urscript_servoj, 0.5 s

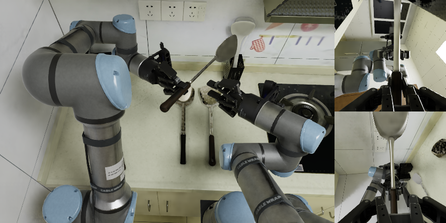R joints -87 -66 -153 22 136 77, 334 -174 346, 63 75 -21, -13 -16 -98, 42. L joints -90 -117 -90 -171 41 104, 344 -88 330, -62 -75 20, 13 16 98, 24. Camera -157 -55 994, 53 2 -85, 4 -100 0
servoj([-1.5245, -1.1577, -2.6786, 0.3894, 2.3786, 1.3391]) # right
rq_move(133) # right
servoj([-1.5747, -2.0437, -1.5673, -2.9929, 0.7137, 1.8066]) # left
rq_move(186) # left

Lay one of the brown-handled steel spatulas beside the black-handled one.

servoj([-1.3318, -1.2549, -2.6727, 0.5276, 2.1936, 1.4099]) # right
servoj([-1.5756, -2.0440, -1.5662, -2.9935, 0.7136, 1.8065]) # left
rq_move(254) # left
